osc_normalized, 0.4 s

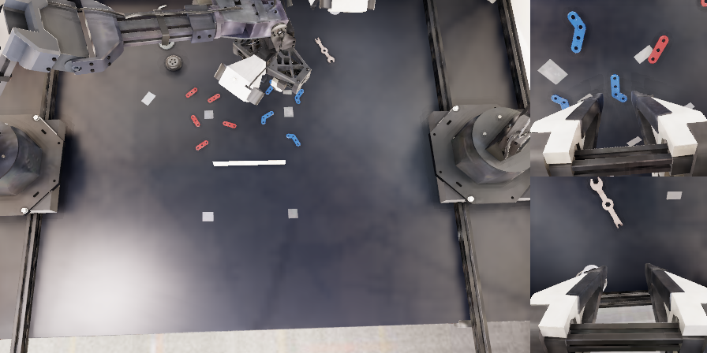R 297 -158 106, 1 7 -100, 0 100 7, 37. L 169 -47 31, 0 0 -100, 61 79 0, 27. Camera -232 -22 785, 25 -1 -97, -3 -100 0

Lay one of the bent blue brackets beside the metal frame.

[-0.003, 0.002, -0.003, 0.000, 0.000, 0.000, -0.29, 0.000, -0.004, -0.059, 0.000, 0.000, 0.000, 0.06]
